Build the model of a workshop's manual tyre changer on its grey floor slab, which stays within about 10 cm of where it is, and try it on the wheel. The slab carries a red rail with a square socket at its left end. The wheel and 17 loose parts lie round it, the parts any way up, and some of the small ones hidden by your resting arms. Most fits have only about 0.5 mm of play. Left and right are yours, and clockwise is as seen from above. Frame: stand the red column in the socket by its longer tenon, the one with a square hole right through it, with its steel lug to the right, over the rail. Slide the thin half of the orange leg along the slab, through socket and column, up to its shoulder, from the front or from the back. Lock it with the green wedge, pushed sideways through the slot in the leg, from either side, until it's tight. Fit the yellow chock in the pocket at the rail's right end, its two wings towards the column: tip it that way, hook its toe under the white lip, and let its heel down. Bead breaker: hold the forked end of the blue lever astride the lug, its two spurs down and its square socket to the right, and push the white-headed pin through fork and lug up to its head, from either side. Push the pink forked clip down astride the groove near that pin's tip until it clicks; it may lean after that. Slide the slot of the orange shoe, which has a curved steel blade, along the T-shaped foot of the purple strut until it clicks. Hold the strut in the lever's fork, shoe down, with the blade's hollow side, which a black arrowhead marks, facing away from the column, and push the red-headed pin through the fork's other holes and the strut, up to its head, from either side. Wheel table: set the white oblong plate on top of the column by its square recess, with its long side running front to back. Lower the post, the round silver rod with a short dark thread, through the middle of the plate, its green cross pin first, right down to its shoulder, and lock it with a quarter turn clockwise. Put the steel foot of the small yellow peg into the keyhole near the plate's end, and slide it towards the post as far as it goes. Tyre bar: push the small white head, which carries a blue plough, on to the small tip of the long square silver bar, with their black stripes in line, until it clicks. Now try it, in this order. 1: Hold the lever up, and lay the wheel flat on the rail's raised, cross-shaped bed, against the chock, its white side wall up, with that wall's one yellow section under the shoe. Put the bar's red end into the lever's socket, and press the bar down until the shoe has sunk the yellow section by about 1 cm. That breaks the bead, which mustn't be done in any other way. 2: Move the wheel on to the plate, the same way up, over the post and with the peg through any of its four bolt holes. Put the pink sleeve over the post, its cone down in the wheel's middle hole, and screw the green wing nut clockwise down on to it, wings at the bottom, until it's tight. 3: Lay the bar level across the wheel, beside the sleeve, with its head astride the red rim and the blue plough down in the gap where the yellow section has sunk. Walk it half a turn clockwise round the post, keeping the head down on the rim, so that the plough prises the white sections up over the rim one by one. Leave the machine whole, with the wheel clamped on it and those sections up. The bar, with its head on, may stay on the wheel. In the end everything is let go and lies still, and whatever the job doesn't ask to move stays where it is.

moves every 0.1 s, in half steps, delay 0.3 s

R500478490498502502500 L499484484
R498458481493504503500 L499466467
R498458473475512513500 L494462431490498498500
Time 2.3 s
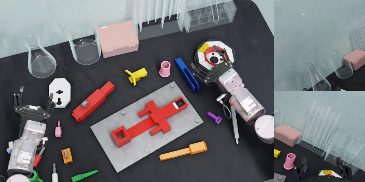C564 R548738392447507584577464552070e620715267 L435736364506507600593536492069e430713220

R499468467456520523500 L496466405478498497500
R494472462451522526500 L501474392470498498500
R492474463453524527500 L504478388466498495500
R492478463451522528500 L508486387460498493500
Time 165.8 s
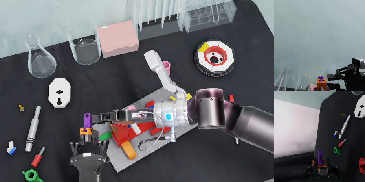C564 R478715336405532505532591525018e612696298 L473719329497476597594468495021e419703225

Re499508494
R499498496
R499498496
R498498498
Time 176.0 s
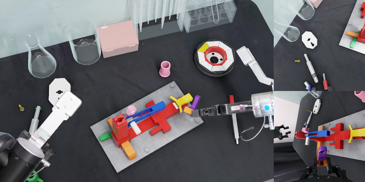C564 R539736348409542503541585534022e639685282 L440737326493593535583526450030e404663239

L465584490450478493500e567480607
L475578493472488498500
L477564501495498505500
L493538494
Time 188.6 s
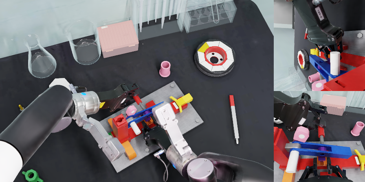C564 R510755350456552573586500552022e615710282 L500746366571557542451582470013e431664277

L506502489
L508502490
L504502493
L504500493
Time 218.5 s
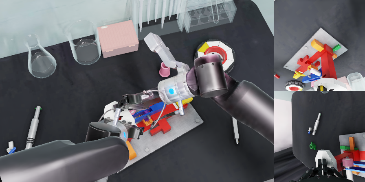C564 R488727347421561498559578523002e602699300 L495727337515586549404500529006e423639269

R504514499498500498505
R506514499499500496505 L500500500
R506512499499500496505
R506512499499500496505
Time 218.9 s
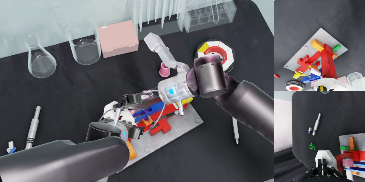C564 R488727347420560498558578523002e602699300 L495727337515586549404500529006e423639269

R504512499501502496505
R504512499501500496505
R504514499498500498505 L498498500
R506514499498500498505 L498498502
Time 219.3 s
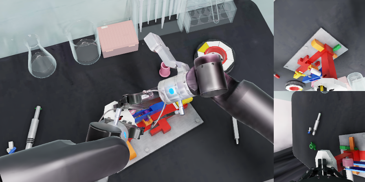C564 R488727347421561498559578523002e602699300 L495727337515586549404500529006e423639269

R506514499498500498505 L497498503
R506514499499500496505 L497498505
R506514499499500496505 L494498507
R504514499501500496505 L494498507
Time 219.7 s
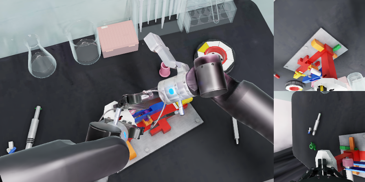C564 R488727347420561498559578523002e602699300 L495727337515586549404500529006e423639269

R504512499500500498505 L494498507
R504512499498500498505 L494498507
R506514499499502496505 L494498507
R506514499499500496505 L494498509
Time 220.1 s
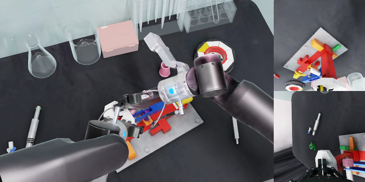C564 R488727348420561498559578523002e602699300 L495727338515586548404500529006e423639269

R505512497499500496505 L492498509
R504512499500500498505 L494498509
R504512499500500498505 L494498507
R507514497499500496505 L494498507
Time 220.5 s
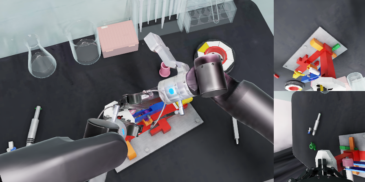C564 R488727348421561498559578523002e602699300 L494727339515586548404500529006e423639269

R507514497499500496505 L494498507
R506512499501500496505 L496498507
R506512499501500496505 L497498505
R504512499498500498505 L497498505
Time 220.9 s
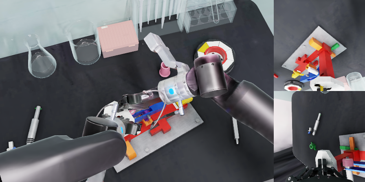C564 R488727347420561498559578523002e602699300 L494727340515586548404500529006e423639269

R504512499498500498505 L497498505
R504512499499500496505 L497498505
R505512497499500496505 L497498503
R505514497500500498505 L497498503
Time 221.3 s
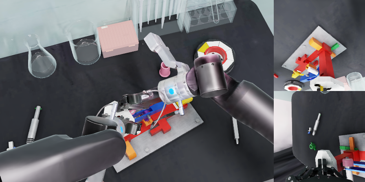C564 R488727348420561498559578523002e602699300 L494727340515586548404501529006e423639269

R504514499500500498505
R505514497499500496505
R505514497499500496505
R505514497499500496505
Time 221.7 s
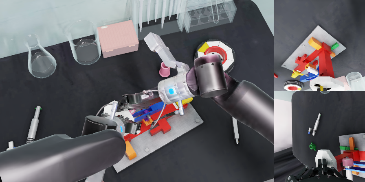C564 R488727348420560499559578523002e602699300 L493727340515586548404500529006e423639269

R505514497498500498505
R505514497498500498505 L498500502502500500514
R505514497499500496505 L498500502502500500508
R507514497499500496505 L498500500500500500505
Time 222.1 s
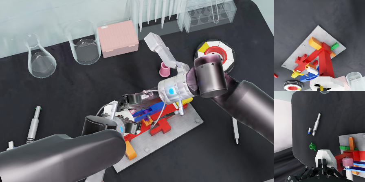C564 R488727348421561498559578523002e602699300 L493727340515586548404500529006e423639269

R506514499501500496505 L503500497
R504514499501500496505 L503500497
R504514499498500498505 L505500497
R504506499498500498505 L503496495
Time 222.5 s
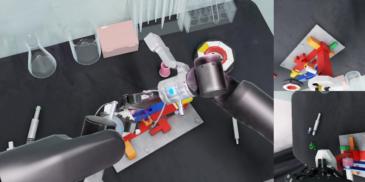C564 R488727347421561498559578523002e602699300 L493727341514586549404500529014e422639269

R504498499501500496505 L504492493
R504490501501500496505 L499490494
R502484500500500500505 L499488494
R520476502 L497476487
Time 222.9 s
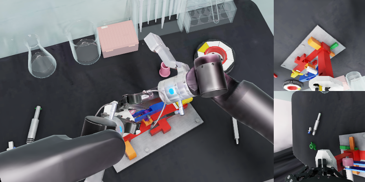C564 R488727347421561498559577523002e602699300 L493727340515586549404500529014e422639268

R540474503 L496464481
R560490505503500503500e546506477 L484466488
R569506503505500507500e555514465 L472474498498500500500
R569516501503502507500 L467480501
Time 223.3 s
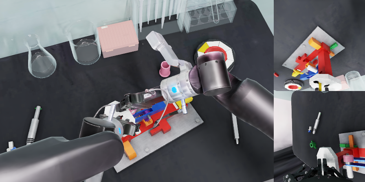C564 R492723347421562498560577523003e606698299 L492722337515586548404500529014e420637266

R567518500505502507500 L451492510497496503520
R566520500505500507500 L433508514495494505520
R567526500503500505500 L427514517493492505513
R543516501e538482486 L452510512495494503500
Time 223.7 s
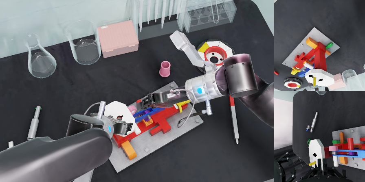C564 R504724348418558500556579526003e614698295 L487719337515587547404500529017e418635262

R543516499501500504500e540476486 L454514513497494503500
R555518500503498505500 L444524512495496505500
R569528503503500505500 L432532514490494506500
R543518501 L455522509493494503500e493520496
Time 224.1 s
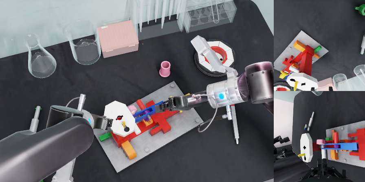C564 R515728348415553501551581528003e624698288 L475721340510589544403498525033e415636259

R543520501501502504500e534476487 L457524511495494503500e493522496
R553518499505500507500e540468484 L448532513495496503500
R573530504505500505500 L437536515493494505500
R545520501 L458526507495496503500
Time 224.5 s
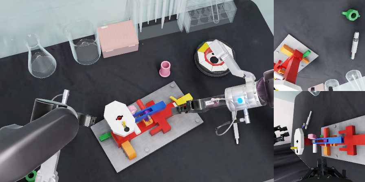C564 R525731347413549501547583530003e630695284 L464726342506591540402496522033e414639258

R532516503502502502500 L461528508495496503500
R528508502505500507500e518480494 L451538510493496503500
R536516502503500507500e520476494 L438546513493494505500
R526512502 L462530506495496503500
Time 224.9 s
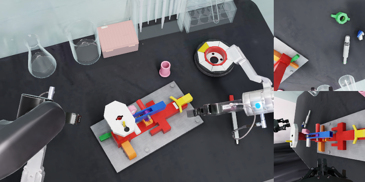C564 R535735348411546502544584533003e635691281 L454731345503593538402495519033e414642259

R510504502 L466532507495496503500
L457542511493496505500
L445554510490496506500
L466536507495498503500
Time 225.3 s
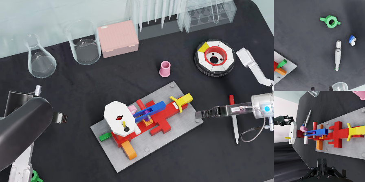C564 R540738348410543503542585534003e638689280 L445738347500594535402494516033e414644260

L470536506495496503500
L469542510495496503500
Re505486505 L468546507495498503500
Re505484505 L474538507495498503500
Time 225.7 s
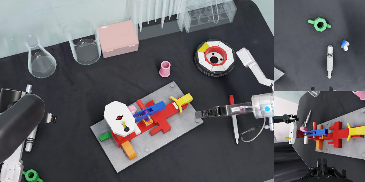C564 R540738348410543503542584534003e638689280 L436746349496595531401492514033e416648263

L480526506
L489524504e505520505
L491524502
L498522502
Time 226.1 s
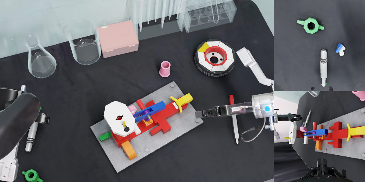C564 R540737348410543503542584534003e638687281 L431753351494596528401490512033e418651266

L497516503
L499514504
L497516503
L498516502
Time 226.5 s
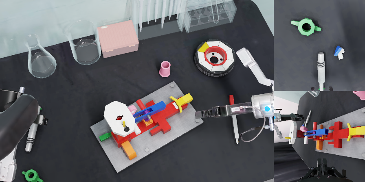C564 R540737348410543503542584534003e638687281 L429757351494596528401490512033e419654267

L498512502
Re503490503 L500508500
Re503490503
hold
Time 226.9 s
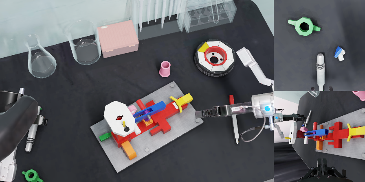C564 R540737348410543503542584534003e638687281 L428759352494596528401490512033e419655268

hold
hold
hold
hold
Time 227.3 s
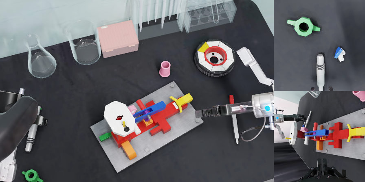C564 R540737348410543503541584534003e638686281 L428760352494596528401490512033e420655268

hold
hold
hold
hold
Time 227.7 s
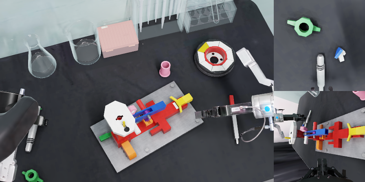C564 R540738348410543503542584534003e638686282 L428760352494596528401490512033e420656268

L499520506
L500540510498498502500
L499538506
L501524504
L497518505
L497518505
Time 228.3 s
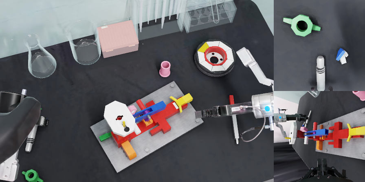C564 R540737348410543503542584534003e638686282 L428765353493596527401490512033e422659270

L500510502500500500467
L500502500500500500467
L500500500500500500480
L500500500500500500482
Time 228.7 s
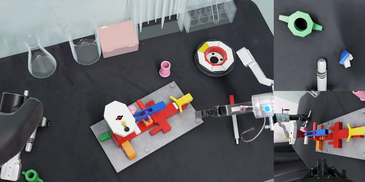C564 R540737348410543503542584534003e638686282 L428768354493596527401490512021e424661272

L500500500500500500482
L500500500500500500482
L500490500
L500480500
L498446502
L498420502
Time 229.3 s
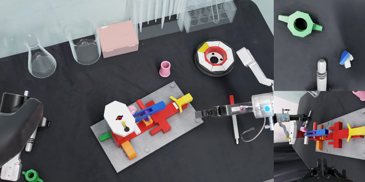C564 R540737348410543503542584534003e638686282 L428768354493596527401490512019e424661272

L498440508
L499476506
hold
hold
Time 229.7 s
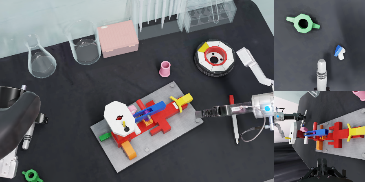C564 R540737348410543503542584534003e638686282 L428759354493596526401489512019e422656270

hold
hold
hold
hold
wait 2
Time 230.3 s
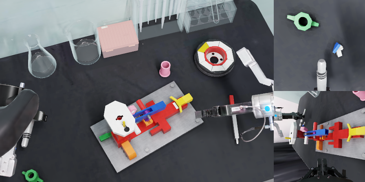C564 R540737348410543503542584534003e638686282 L428757354493596527401490512019e421654269

hold
L515476499500500498490
L529454496501498496490
L560428497506488483490
L581416493510478472490
L592414493512476466490
L594418492512474466490
L596424490512472466490
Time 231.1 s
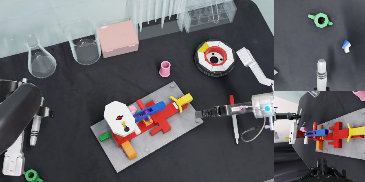C564 R540737348410543503542584534003e638686282 L437747352499596528400498505019e418651266

L601426489512474464490
L603432488512472462490
L603434486513470460490
L608442484512468455490e483526474
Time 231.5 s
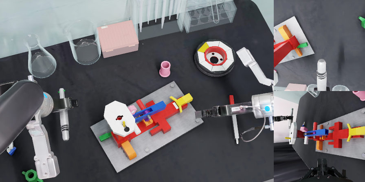C564 R540737348410543503542584534003e638686282 L457731350517591537404524485019e413647259

L610446483512466454490e486534481
R493480496507502497528e511480498 L605460480513464452490
R485460493511502496528e518472494 L600466481513464450490
R471432483513500495518 L569484484509472459490
